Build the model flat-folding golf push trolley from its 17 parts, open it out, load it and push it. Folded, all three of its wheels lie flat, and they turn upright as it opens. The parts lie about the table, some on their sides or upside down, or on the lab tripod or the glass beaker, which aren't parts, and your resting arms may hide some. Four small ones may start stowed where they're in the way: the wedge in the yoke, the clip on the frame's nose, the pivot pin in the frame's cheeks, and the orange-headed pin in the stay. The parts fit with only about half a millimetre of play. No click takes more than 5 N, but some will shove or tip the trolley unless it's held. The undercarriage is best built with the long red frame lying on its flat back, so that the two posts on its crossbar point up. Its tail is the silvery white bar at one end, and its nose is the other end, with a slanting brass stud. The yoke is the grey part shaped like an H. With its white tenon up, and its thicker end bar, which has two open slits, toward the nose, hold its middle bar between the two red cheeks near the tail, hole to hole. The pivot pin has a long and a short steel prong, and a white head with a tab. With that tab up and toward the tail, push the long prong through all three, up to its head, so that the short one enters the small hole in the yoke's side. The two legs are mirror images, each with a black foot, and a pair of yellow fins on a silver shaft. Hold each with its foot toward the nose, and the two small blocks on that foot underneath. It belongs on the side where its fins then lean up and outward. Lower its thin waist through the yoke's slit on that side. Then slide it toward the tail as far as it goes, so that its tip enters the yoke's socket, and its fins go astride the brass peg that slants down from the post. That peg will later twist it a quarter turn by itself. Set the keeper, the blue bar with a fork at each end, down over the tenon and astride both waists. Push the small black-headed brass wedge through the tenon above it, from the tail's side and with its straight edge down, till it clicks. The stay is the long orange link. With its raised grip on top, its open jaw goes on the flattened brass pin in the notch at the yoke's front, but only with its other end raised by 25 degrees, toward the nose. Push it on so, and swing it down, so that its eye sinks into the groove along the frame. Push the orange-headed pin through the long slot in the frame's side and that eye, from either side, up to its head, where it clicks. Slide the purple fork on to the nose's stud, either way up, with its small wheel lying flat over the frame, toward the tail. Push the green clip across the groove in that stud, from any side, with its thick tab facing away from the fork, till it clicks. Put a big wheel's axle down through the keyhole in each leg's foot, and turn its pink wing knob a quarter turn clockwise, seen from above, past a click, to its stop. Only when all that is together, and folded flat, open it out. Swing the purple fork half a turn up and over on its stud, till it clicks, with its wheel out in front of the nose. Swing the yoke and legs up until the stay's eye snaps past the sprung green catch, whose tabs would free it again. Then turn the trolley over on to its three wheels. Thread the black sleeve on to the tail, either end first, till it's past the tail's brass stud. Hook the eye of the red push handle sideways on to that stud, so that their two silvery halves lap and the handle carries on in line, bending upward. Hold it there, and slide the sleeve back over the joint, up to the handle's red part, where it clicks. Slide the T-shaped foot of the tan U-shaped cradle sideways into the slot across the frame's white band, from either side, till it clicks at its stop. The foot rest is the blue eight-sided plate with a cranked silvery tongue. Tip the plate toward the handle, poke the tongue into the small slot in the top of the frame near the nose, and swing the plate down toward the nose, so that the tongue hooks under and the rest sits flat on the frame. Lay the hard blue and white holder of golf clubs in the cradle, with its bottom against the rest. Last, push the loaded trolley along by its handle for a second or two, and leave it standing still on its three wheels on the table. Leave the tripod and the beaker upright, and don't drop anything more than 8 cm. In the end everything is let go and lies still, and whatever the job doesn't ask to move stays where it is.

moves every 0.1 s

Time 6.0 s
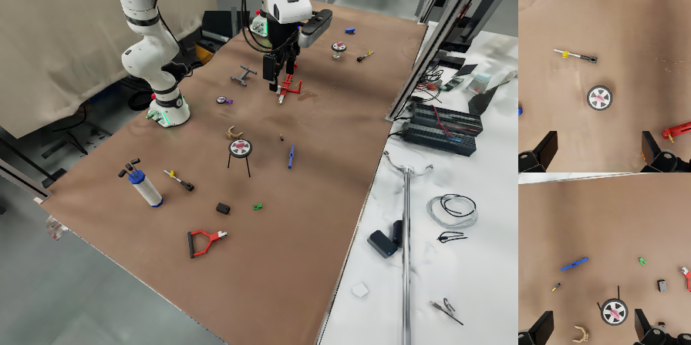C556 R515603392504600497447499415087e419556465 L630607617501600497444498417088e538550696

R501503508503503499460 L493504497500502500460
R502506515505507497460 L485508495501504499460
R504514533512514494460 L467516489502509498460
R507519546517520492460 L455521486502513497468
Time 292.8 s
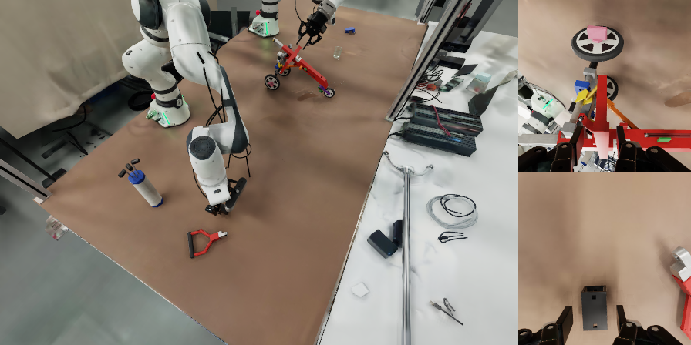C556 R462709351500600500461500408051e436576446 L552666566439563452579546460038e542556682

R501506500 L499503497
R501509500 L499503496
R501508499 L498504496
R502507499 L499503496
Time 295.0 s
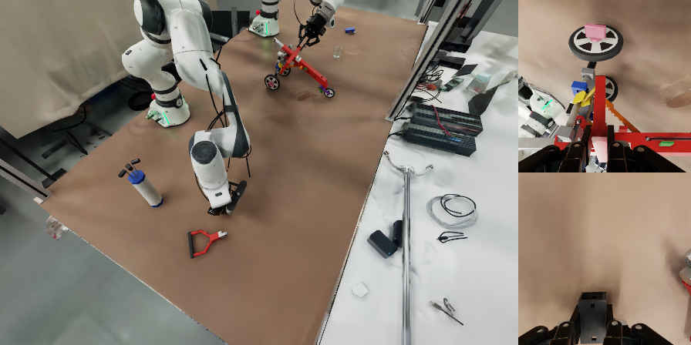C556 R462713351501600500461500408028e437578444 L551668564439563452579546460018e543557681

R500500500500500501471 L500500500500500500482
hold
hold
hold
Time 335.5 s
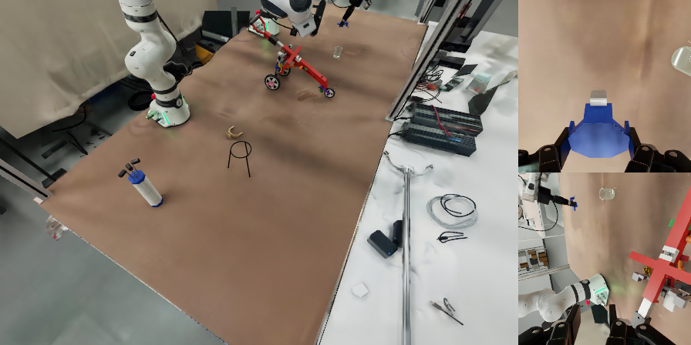C556 R541623540510553584477584451035e419553483 L631684667464593496458480412061e558558699

L464479453496491506490
L463479453496491505490
L464479454496491506490
L464479454497492506490
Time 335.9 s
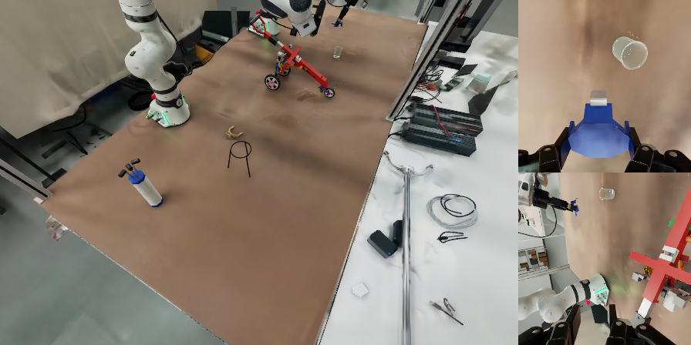C556 R541623540510553584477584451035e419553483 L616676647457589486472472408061e550554698

L464479453497492506490
L464480453497492506490
L463479454497492507490
L465479454497492507490
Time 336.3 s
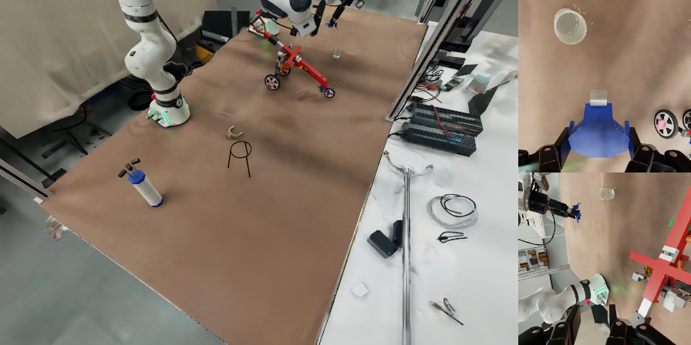C556 R541623540510553584477584451035e419553483 L601667626451584477486466407061e544552697

L465479454497492507490
L464479454497492507490
L464479454497492508490
L464479453497493508490
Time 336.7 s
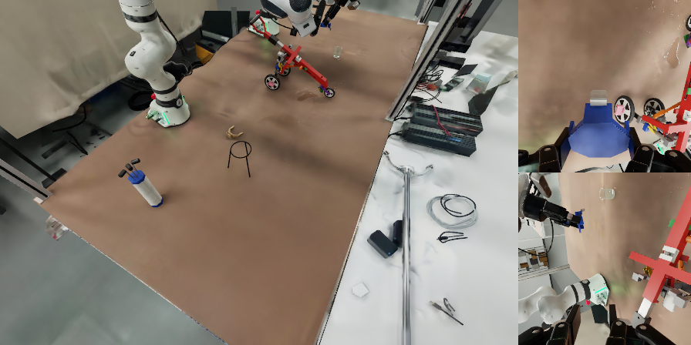C556 R541623540510553584477584451035e419553483 L586659606445577467501461408061e540551695

L465479454498493507490
L465479453498492507490
L465479453497492508490
L465480453497493508490
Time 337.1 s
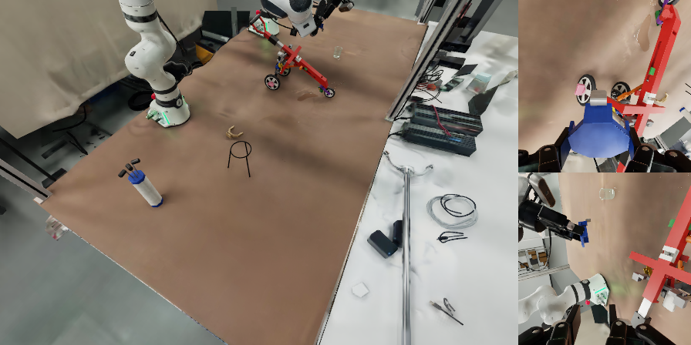C556 R541623540510553584477584451035e419553483 L571650586441569458516459410061e537551693

L466480453498494508490
L466480451498493508490
L467480452498493509490
L466480453498494508490
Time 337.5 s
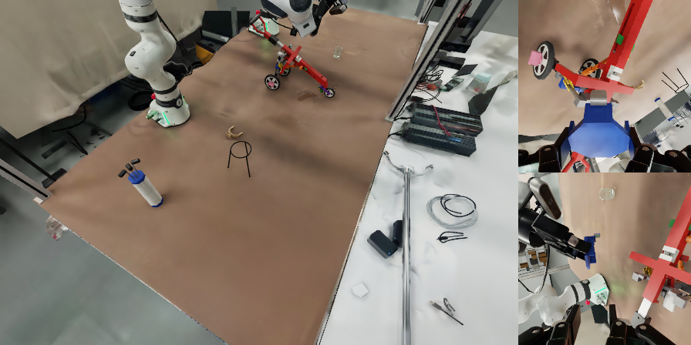C556 R541623540510553584477584451035e419553483 L556641566437560451529460413061e536551689

L467480454498494508490
L469481455498494508490
L478488469498496506490
L487492480499498504490
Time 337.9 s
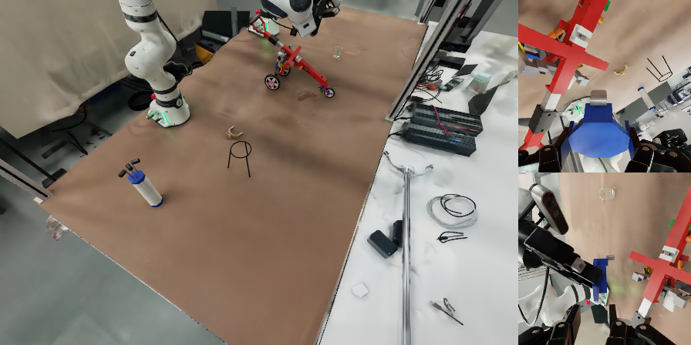C556 R541623540510553584477584451035e419553483 L545635551435552445539461417061e536553685

L496496492
L499497497
hold
hold
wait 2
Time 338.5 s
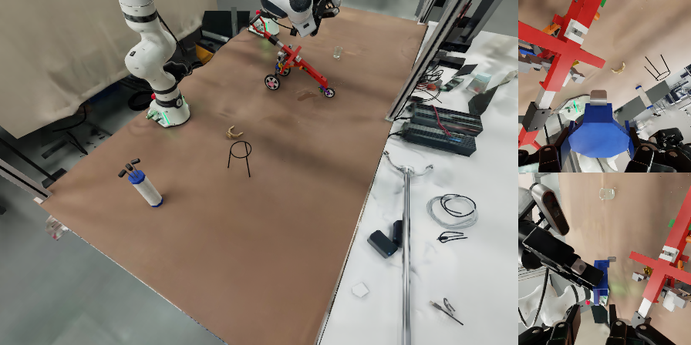C556 R541623540510553584477584451035e419553483 L544634549435552444540461417061e536553684

R500502504500500500488
R501504508500500500488
R503511519500500500491
R505516526
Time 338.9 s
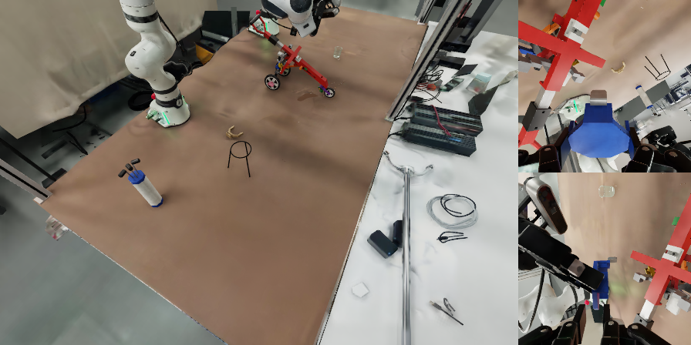C556 R541626545510553584477584450023e420553484 L544634549435551445540461417061e536553684

R505515524
R504510516
R502503507
R501502505
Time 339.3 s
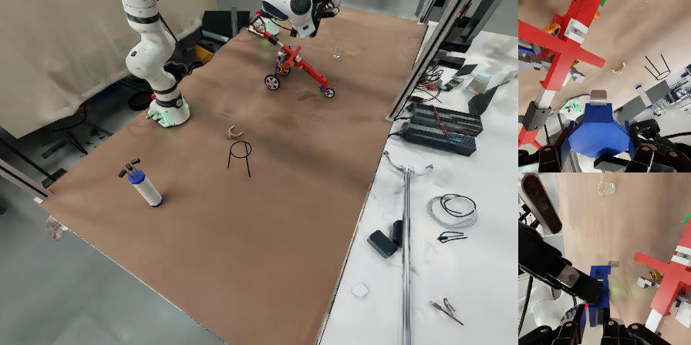C556 R542630551510553584476583450023e423555484 L544634549435551445540461417061e536553684

R501501503
hold
hold
hold
R501500501500501500476
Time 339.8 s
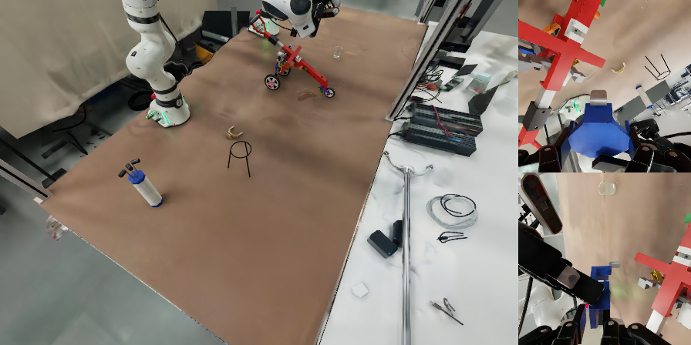C556 R543630552510553584476584450021e423555485 L544634549435551445540461417061e536553684

R500501500500501500476
R500501500500500500480
R499500500500500500490
R499500499500500500493
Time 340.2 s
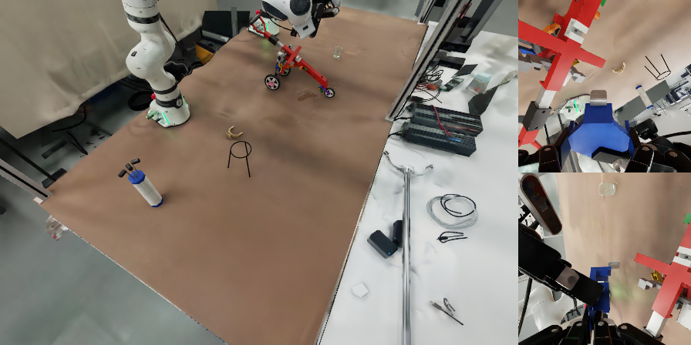C556 R543630552510553584476584451006e423555485 L544634549435552445540461417061e536553684

R499500499500500500493
R499500499500500500493
hold
L500500500500500500514
L500500500500500500512
L500500500500500500512
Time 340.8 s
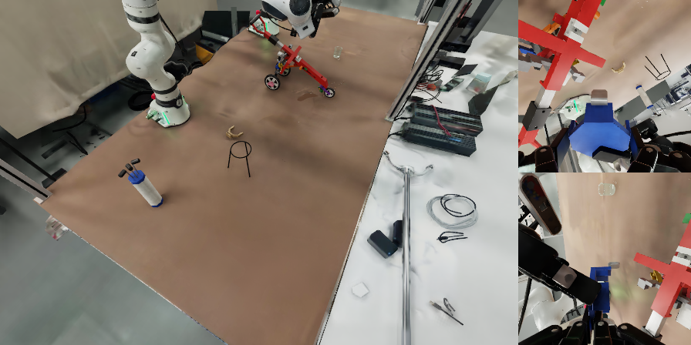C556 R543631551510553584476584450006e423555485 L544634549435552445540461417070e536553684

L500500500500500500507
R501499502
hold
hold
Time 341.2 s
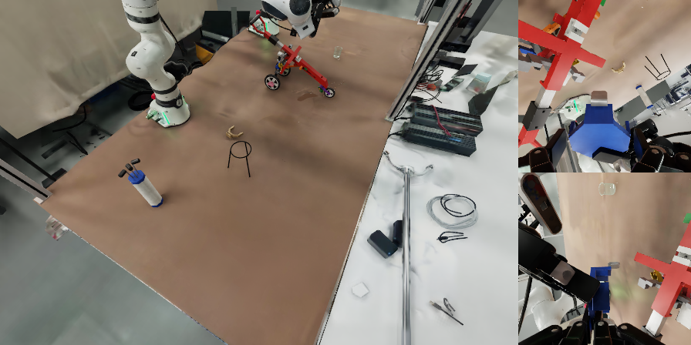C556 R543630552510553584476584451006e423554485 L544634549434551445540461417073e536553685

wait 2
R495505496 L505496504
R490509491 L510492508
R508521482502512505493 L510486520502503495500
R529529478505525511493 L507484528504505490500
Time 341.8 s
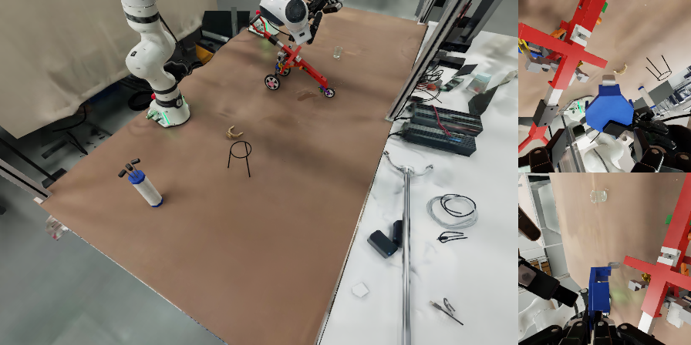C556 R545636546518552584465583456006e423555484 L547630555436556447535460415073e534552687

R544537478507530513493 L479493523509512479500
R546535482509530513493 L455506514512519471500
R550530482511530512493 L442514504515522470500
R549531482513530512493 L450513504515521472500
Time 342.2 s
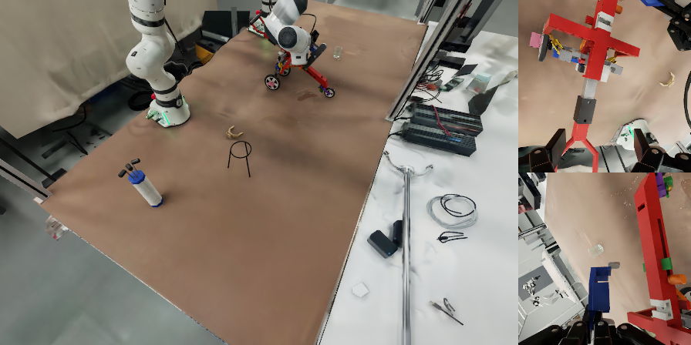C556 R564651537545547576435576492006e434561482 L528632561454585476494470405073e525550689

R549534482515529511493 L457514507517523474500
R549534482516528509493 L453514504518524475500
R532533490513521506493 L463519502515518482500
R515534497509514503493 L476524501511512489500
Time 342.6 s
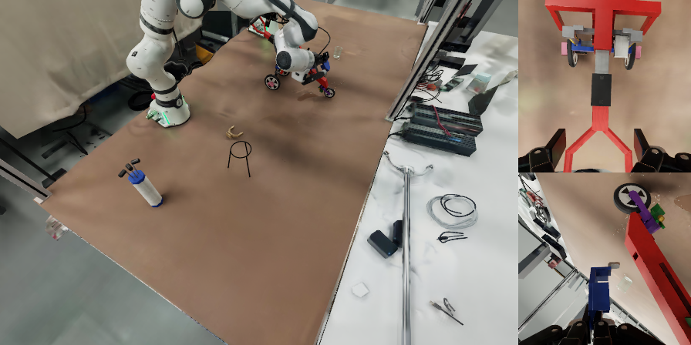C556 R580667531564539566430564531006e446571480 L510640564480598508459499409073e524553679

R502520501504507501493 L494518502505506496500
R500506500 L498507499
R500496500 L501498499
hold
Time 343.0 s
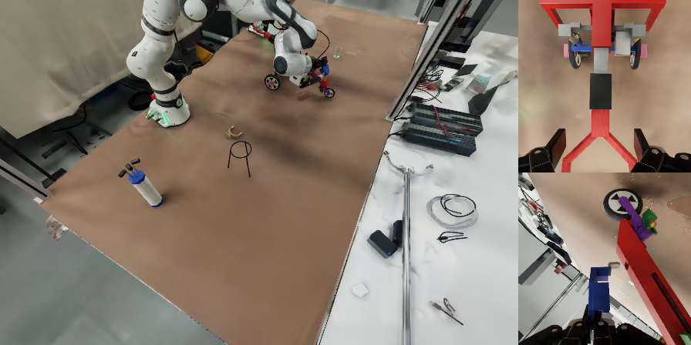C556 R580670531567538564431563535006e448573479 L509643565483598511456502410073e525555676

hold
hold
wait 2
L499505500500500501470
L499511501500500501470
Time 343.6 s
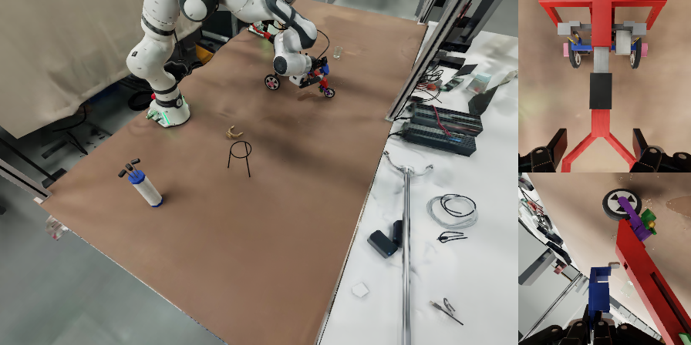C556 R580670531567538564431563535006e448573479 L509644565483598511456502410067e525555676

L498514501500500500472
L498512500500500500481
L498508500500500500490
L500508500
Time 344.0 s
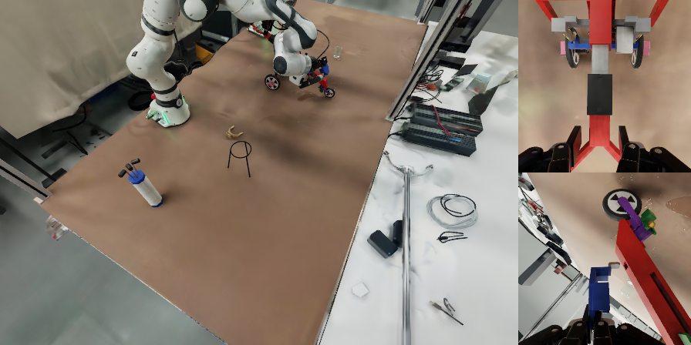C556 R580670531567538564431563535006e448573479 L508648565482598511456502410043e525555675

L499508501
L499507501
L500504500
L500503499
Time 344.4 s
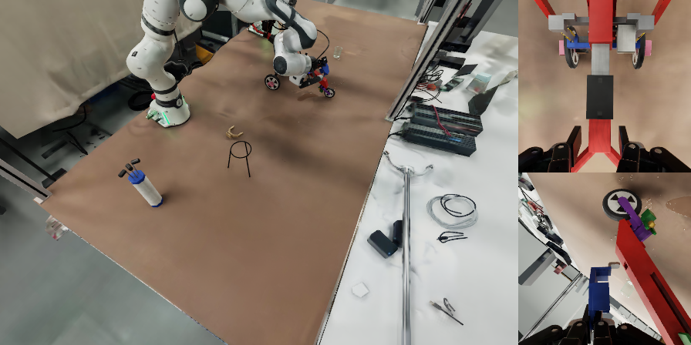C556 R580670531567538564431563535006e448573479 L508651566482598511456502410043e525555675

L500504500
L500504500
L500502500
hold
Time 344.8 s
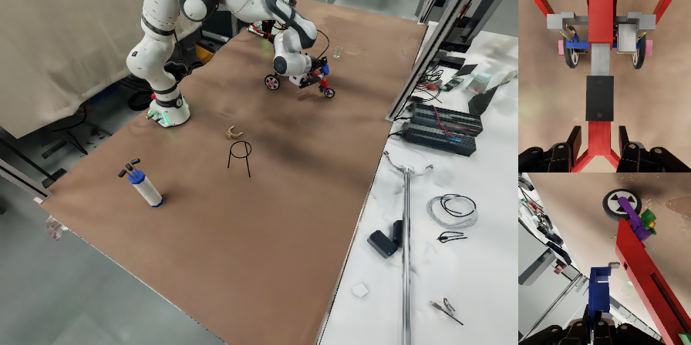C556 R580670531567538564431563535006e448573479 L508652566482598511456502410043e525555675

hold
L500500499500500499460
L500500500500500499460
L500500500500500500460
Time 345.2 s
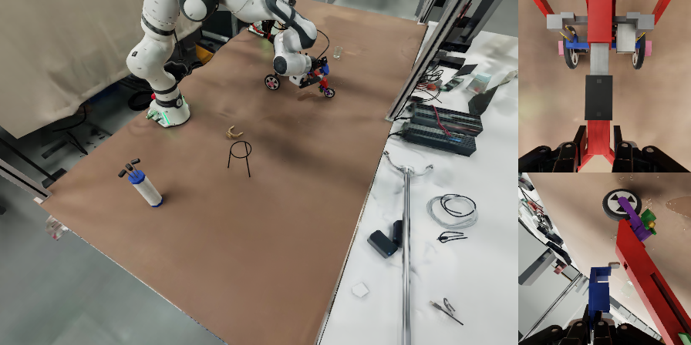C556 R580670531567538564431563535006e448573479 L508652566483598511456502410027e525555675

L501500500500500500469
L500500500500500500477
L499500500500500500477
L499500500500500500477
hold
R499501501500499501493
R499501501
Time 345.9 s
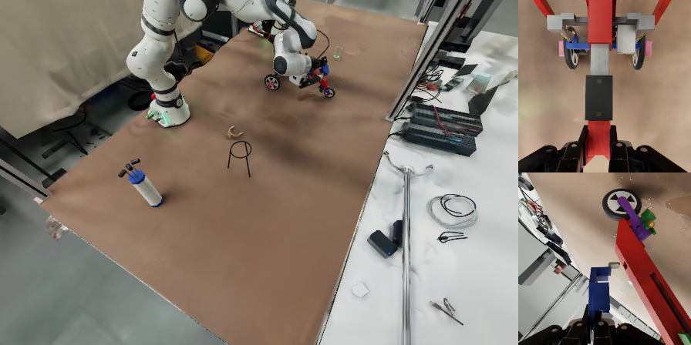C556 R580670531567538564431563535006e448573480 L508652566483598511456502410023e525555675

R498502501
R497503501
R497503501
hold
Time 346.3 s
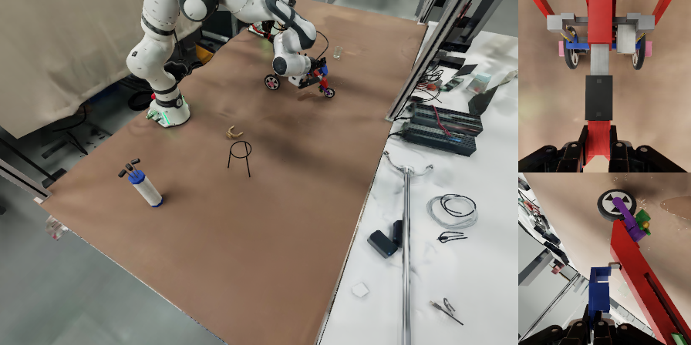C556 R579671532566538564430563534006e448573480 L508652566483598511456502410023e525555675

R500500500
R500500501
R499501501
hold
R498502501
R497503501
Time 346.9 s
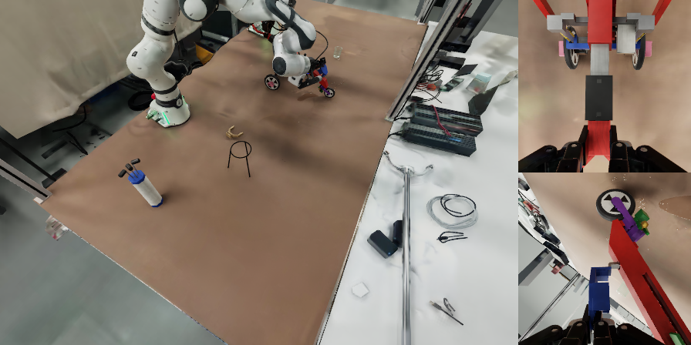C556 R579672532566538564430563534006e448573480 L508652566483598511456502410023e525555675

R495504502
R495503502
R498501502
hold
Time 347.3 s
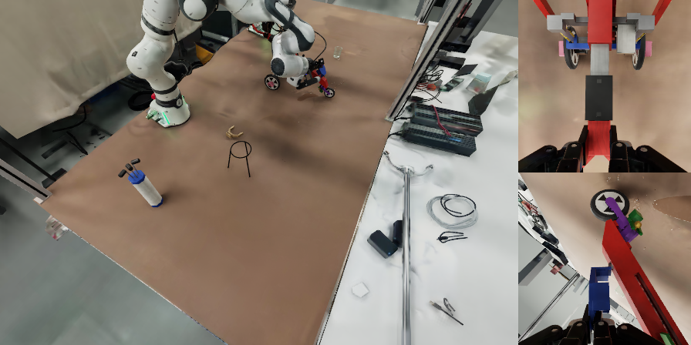C556 R577673533566538564430563534006e448572480 L508652566483598511456502410023e525555675

hold
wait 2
R503500499503500507493
R505500497507500513493
R507499496507498515493
